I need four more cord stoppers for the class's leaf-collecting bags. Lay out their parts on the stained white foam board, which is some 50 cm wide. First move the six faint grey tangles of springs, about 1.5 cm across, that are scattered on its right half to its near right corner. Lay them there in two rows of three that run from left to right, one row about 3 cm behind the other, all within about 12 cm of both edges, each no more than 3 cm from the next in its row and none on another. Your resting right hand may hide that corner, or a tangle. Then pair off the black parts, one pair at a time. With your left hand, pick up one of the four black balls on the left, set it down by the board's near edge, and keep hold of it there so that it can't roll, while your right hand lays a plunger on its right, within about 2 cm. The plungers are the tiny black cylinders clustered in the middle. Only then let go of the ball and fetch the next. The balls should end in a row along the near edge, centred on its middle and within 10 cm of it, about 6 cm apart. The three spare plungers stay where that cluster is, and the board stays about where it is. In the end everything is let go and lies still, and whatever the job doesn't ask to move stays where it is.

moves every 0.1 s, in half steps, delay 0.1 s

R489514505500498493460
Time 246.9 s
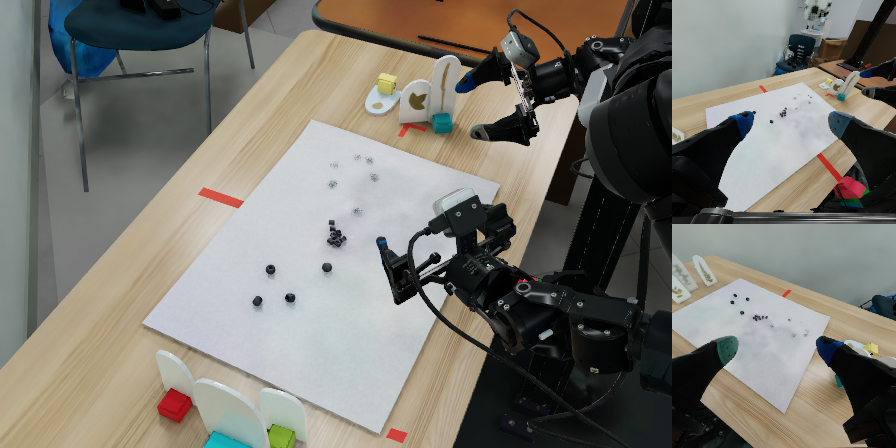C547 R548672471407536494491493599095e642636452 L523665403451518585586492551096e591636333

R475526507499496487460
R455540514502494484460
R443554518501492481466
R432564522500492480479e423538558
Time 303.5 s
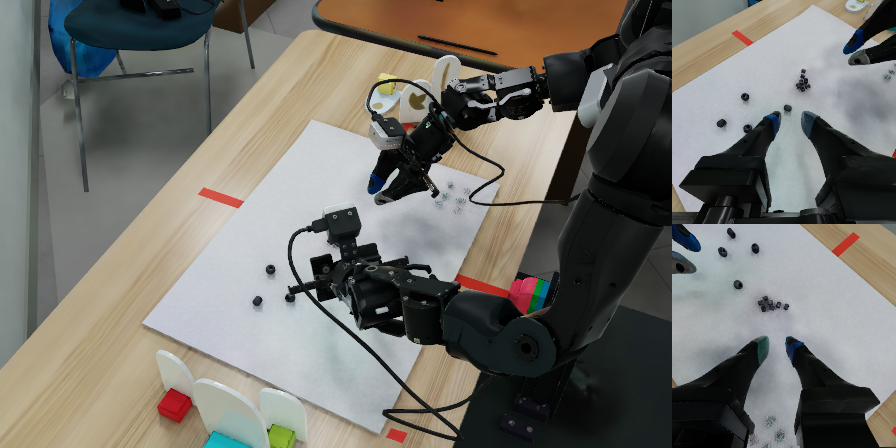C547 R512705457433569473463500593019e598651466 L498705422477557579596499529027e550652353

R447512481498496506500 L492524514490506497500
R469518488 L498514506494502498500e478490504
R481516492500496503500 L504504505e482488494
R491510496 L498502496
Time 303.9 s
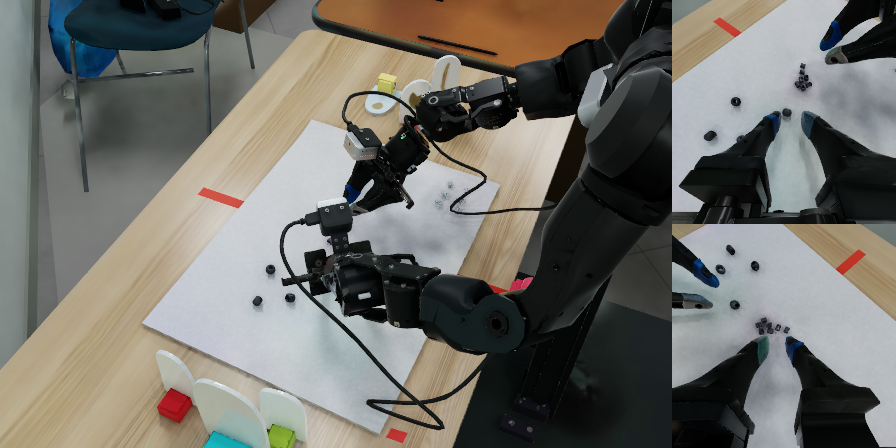C547 R504708454431566471461500592019e589651463 L497709425483562576597498524027e545651358

R496504495 L497500498
R496498495
R495496496
R495496496
R495496496
R495498496
R495498496
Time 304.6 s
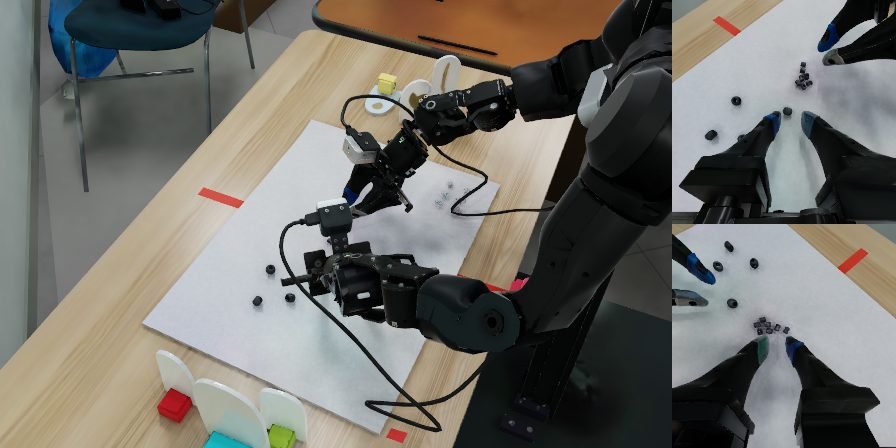C547 R503709454431566470460500592019e588651463 L497709425482563576597499524027e544650358

R498498496
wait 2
R498512496 L496514505
R497526493 L492526511
R497532493 L495530514
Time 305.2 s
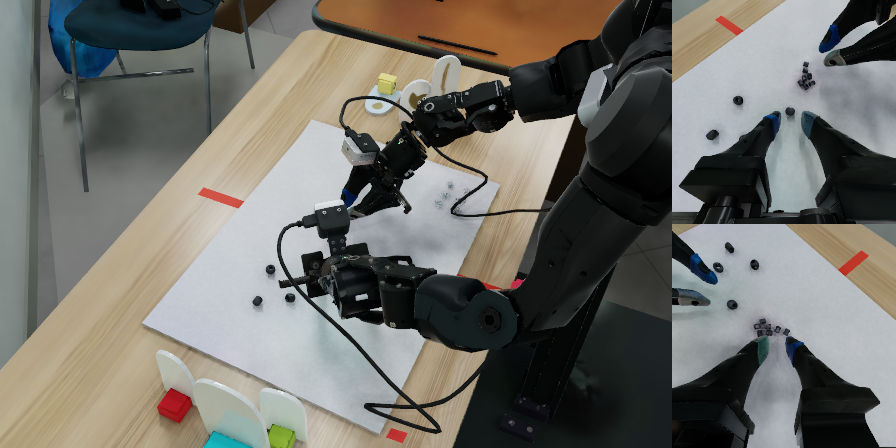C547 R503710453431566470460500592019e586651463 L496710425482562576597499524027e543650359

R495528496 L497528510
R494518498 L498522506
R496512499 L500516503
R490506497 L500508503
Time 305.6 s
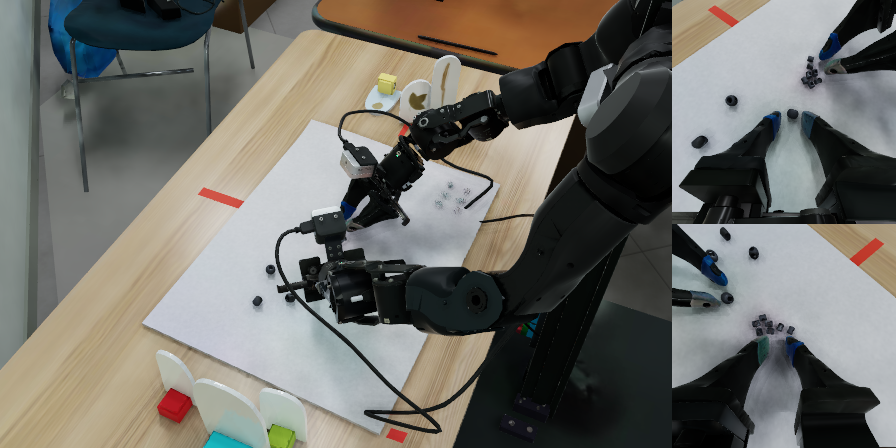C547 R502715452431566469459500591019e582650461 L495715427482562576597498525027e541650364

R486502495 L502504501e490492497
R486502492 Le489492495
R487502493
R486502495
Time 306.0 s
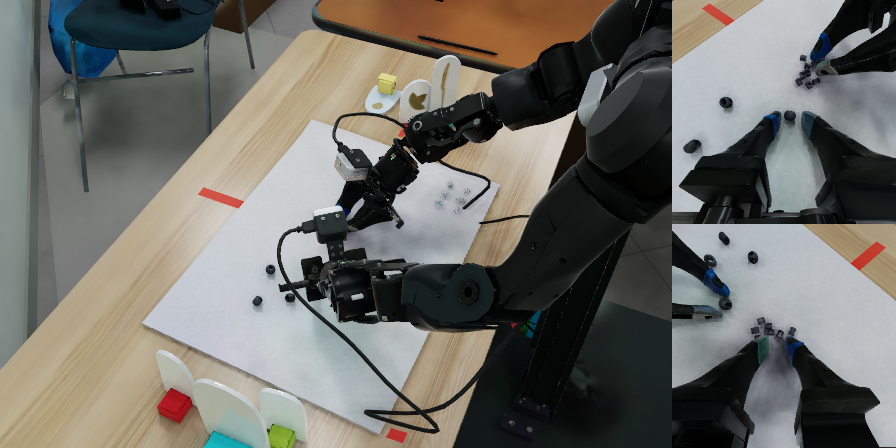C547 R500715451431566469460500591019e579649459 L496716428483563576597499524027e539649365

R486502492
R491502496501500498481 L500500500500500500474
R498502499501500498481 L500500500500500500474
R502502501501500498492 L500500500500500500487
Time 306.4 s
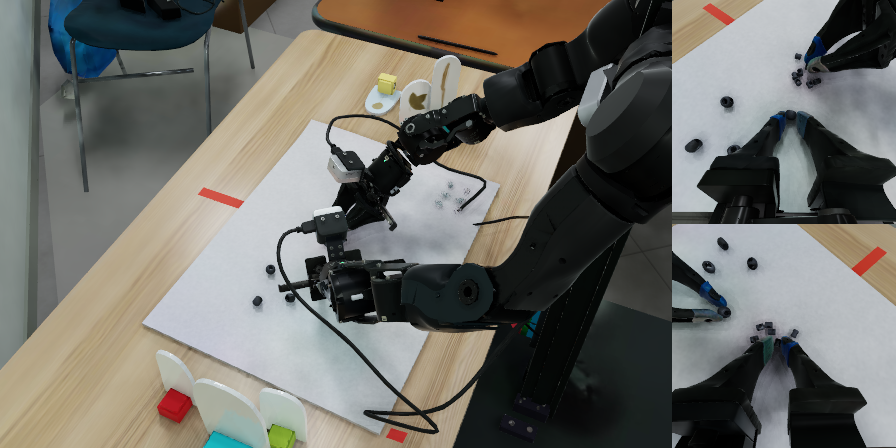C547 R498715450431566469460500591009e576649458 L496716428483563576597499524014e539649365

R502502501501500498492 L500500500500500500487
R502502501501500498492 L500500500500500500487
R502494501 L500490500
R502484501 L500482500
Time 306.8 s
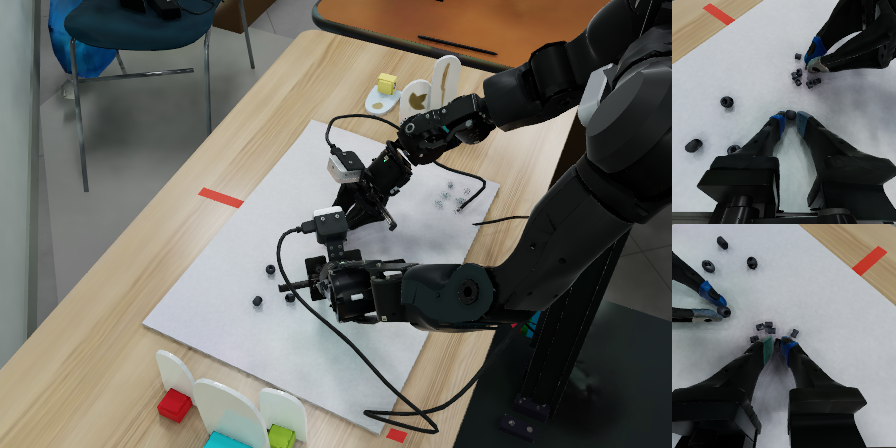C547 R497715450432567469459500591009e577649459 L495715427482563576597499524014e539649364

R500470500 L502468501
R502462501e527502527 L503464500
R497472500e515498523 L500474500e495492479
R502492501 L502490501e493492490
